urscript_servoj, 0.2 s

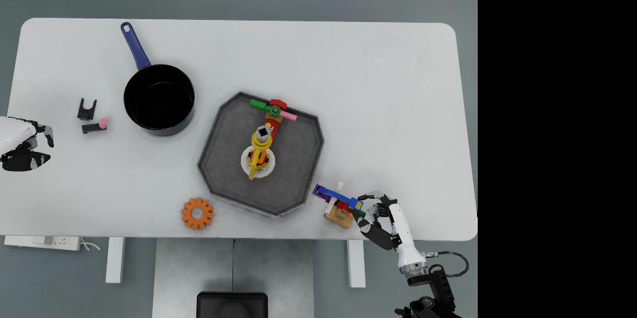R joints -24 -56 56 108 -41 -26 28, 310 -260 81, 46 89 8, 89 -46 -1, 26, tips -54 114 196, -56 177 187, -64 128 153, -84 130 144, -104 131 134. L joints -94 75 33 -75 70 -12 -30, 401 388 148, -11 -64 -76, 98 -18 0, 16, tips 38 131 190, 45 178 196, 56 131 159, 76 135 150, 96 137 141. Camera 181 -6 993, 24 0 -97, 2 -100 0
servoj([-0.4114, -0.9841, 0.9756, 1.8887, -0.7124, -0.4506, 0.4815]) # right
rq_move(187) # right
set_thumb([-0.054, 0.114, 0.196]) # right
set_index([-0.056, 0.177, 0.187]) # right
set_middle([-0.064, 0.128, 0.153]) # right
set_ring([-0.084, 0.130, 0.144]) # right
set_little([-0.104, 0.131, 0.134]) # right
servoj([-1.6463, 1.3033, 0.5790, -1.3174, 1.2220, -0.2151, -0.5309]) # left
rq_move(210) # left
set_thumb([0.038, 0.131, 0.190]) # left
set_index([0.045, 0.178, 0.196]) # left
set_middle([0.056, 0.131, 0.159]) # left
set_ring([0.076, 0.135, 0.150]) # left
set_little([0.096, 0.137, 0.141]) # left

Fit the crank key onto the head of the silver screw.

servoj([-0.4291, -1.0154, 0.9943, 1.9200, -0.6913, -0.4567, 0.4804]) # right
rq_move(174) # right
set_thumb([-0.054, 0.115, 0.196]) # right
set_index([-0.056, 0.176, 0.187]) # right
servoj([-1.6363, 1.2873, 0.5805, -1.3506, 1.1933, -0.1903, -0.4308]) # left
rq_move(196) # left
set_index([0.045, 0.177, 0.196]) # left
